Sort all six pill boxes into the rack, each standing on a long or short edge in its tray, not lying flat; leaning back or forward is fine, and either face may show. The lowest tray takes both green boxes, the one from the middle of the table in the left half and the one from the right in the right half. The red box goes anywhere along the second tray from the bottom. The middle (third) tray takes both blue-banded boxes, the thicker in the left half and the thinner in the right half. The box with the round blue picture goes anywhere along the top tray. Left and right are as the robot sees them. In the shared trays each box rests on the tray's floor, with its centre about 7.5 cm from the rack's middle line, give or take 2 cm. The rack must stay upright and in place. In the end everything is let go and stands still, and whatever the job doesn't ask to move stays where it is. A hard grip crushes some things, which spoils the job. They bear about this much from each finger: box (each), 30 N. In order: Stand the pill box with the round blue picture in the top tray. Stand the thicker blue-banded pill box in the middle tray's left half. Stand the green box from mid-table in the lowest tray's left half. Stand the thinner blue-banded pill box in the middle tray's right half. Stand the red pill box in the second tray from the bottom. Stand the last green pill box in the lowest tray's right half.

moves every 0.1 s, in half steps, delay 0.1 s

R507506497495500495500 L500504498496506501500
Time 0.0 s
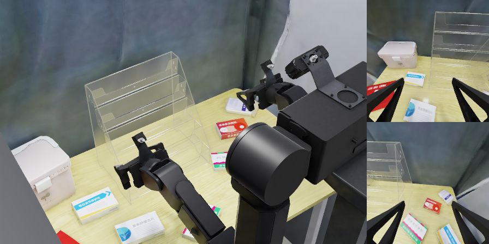C542 R548749574441536572577500564099e631762492 L461754502442538572577497564099e527762404

R511510494491500493500 L501510496493510503500
R528518488482500485500 L500520490485520506500
R545528481473500478500 L500532486477528507500
R560528479472502473500 L497544479470534510500
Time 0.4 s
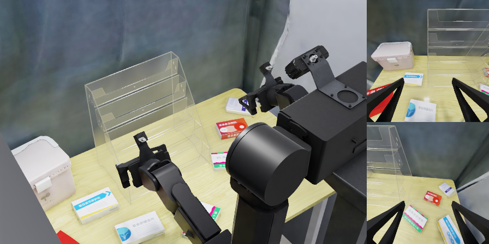C542 R551755572444551566577500564099e632761493 L463755502450541576584502554099e523761400

R566532476466500471500 L501550482466540509500
R560528477469500475500 L499552480464542509500
R557524484475502476500 L497550481466542509500
R537516485480502483500 L492542485468542511500
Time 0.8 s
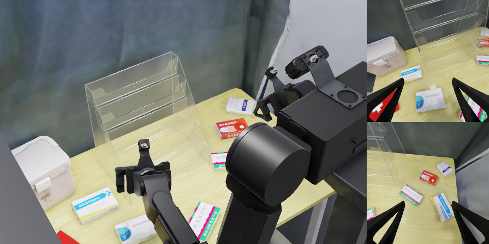C542 R563764566458576550577500564099e638760495 L466765499472556578596515524099e507754390

R523506493489502490500 L495544483468542509500
R512498500e518492517 L493548481468542509500
R505494505e519492519 L493548483466540511500
R502494500 L493546483466540511500
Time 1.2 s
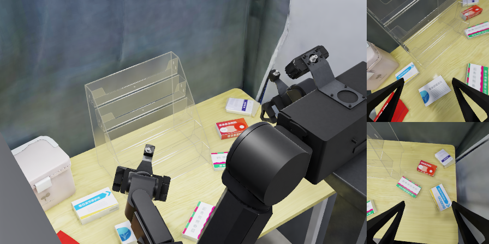C542 R569766566465582545578499562099e640759497 L468774496495574568596523483099e489744389

R493496493 L496544485469542507500
R493496493 L491546480468540509500
R493496493 L489548480468540509500
R495496495e514494514 L491548480466540509500
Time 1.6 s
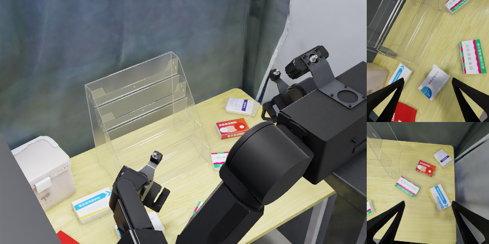C542 R568766566465582545578499563099e642758498 L471781494509585553585521451099e478737394

R496498497e516492517 L489546482466540511500
L489546482468540511500
L493546483469540507500
L498542488471534506500
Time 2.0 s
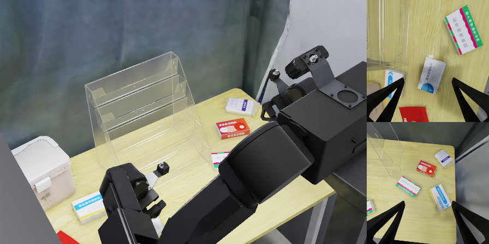C542 R568765565464582544577499563099e643758500 L471790490515595527563512423099e470732405

L505536497475530504500
Re516490517 L510526502484522502500e475474547
Re519490519 L504518501490512500500e475468533
L493508493493508503500
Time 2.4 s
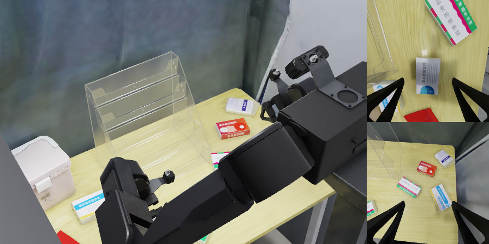C542 R568765565464582544578500563099e644757501 L473796489518598510545501411099e466728415

L482506487495500505500
L485504490
L487502492
L489502492
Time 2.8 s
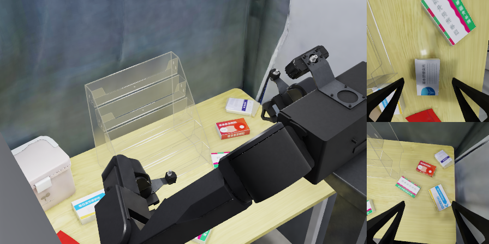C542 R568765565464582545578499563099e645756502 L473796489517598508543500410099e464727417

L489502492
L491500495
L492500497
L496500499
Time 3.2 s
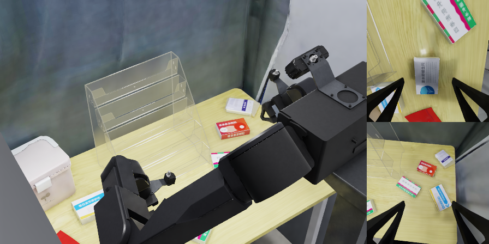C542 R568765565464582544578500563099e645756502 L472797488517598507543500410099e464726417

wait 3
L500510500
L502520502
L509538505
L517554511e502502525
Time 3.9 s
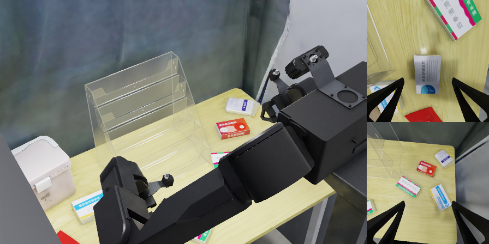C542 R568765565464582545578500563099e645756503 L470799488514599507544500410099e464726417

L528556512e504504529
L526548512
L522538516
L520534515
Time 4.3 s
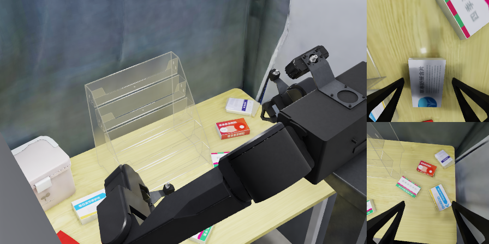C542 R568765565464582545578500563099e645756503 L471810488515599507544500410099e464727421

L520524513
L520516513
L516508515502500498495
L518504513503500496495
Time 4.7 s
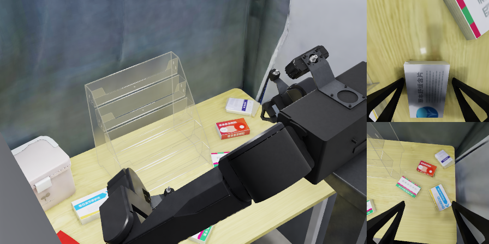C542 R568765565464582545578500563099e645756503 L471813488514599507545500411098e465728423

L520502513503502496492
L521502511503502496492
L521502511503502496492
L519502511503502496492
